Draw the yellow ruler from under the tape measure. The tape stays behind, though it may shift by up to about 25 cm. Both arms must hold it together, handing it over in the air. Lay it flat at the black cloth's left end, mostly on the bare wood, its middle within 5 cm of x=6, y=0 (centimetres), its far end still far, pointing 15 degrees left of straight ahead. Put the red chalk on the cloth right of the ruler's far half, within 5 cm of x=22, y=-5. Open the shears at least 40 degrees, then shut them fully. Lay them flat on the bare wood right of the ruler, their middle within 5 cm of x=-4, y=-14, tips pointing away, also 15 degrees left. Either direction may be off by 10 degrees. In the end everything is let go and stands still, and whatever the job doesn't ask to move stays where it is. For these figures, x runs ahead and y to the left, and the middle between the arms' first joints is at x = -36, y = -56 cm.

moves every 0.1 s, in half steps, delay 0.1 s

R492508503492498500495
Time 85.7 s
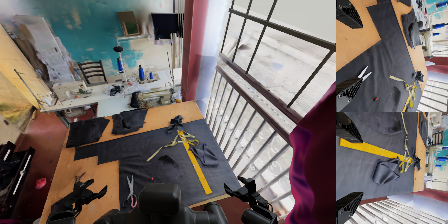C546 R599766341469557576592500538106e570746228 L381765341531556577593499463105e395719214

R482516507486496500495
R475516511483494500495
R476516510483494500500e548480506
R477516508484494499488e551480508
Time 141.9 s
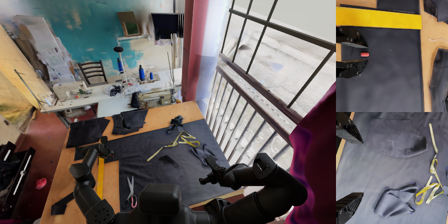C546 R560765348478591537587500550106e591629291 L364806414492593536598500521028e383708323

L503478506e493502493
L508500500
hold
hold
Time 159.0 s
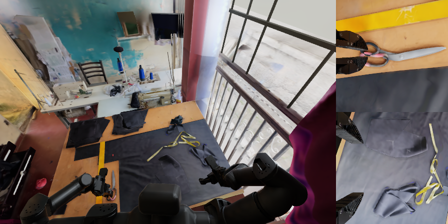C546 R560765348478591537587500550106e591629291 L383805329500600500599500512015e358689275

L501498504
L501498504
L501498504
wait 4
L501472496507500501524
L501442490516500501524
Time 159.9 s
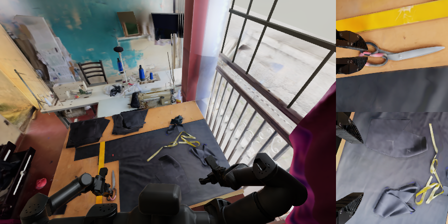C546 R560765348478591537587500550106e591629291 L384803330500600501599500511017e359687273

L500430489520500503540
L500430486520500503530
L504430484518500501540
L503430486517500503532
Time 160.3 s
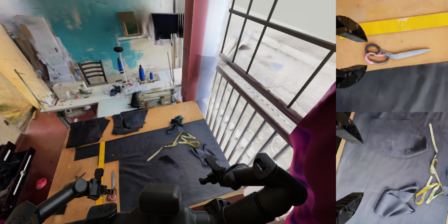C546 R560765348478591537587500550106e591629291 L384790328499599514599499512059e360675262

L503460492511500503522e517454466
L501488496504500501510e507476493
L500502494
hold
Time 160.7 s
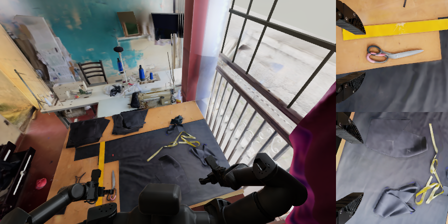C546 R560765348478591537587500550106e591629291 L384783327498598521599500512086e363667255

hold
hold
hold
hold
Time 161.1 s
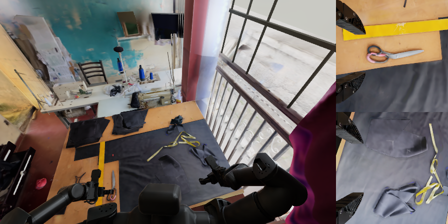C546 R560765348478591537587500550106e591629291 L384783326498598521599500512086e363667256

hold
hold
hold
hold
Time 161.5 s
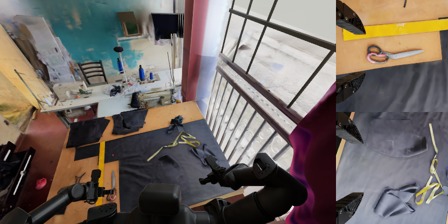C546 R560765348478591537587500550106e591629291 L384783326498598521599500512086e363667256

hold
hold
hold
hold
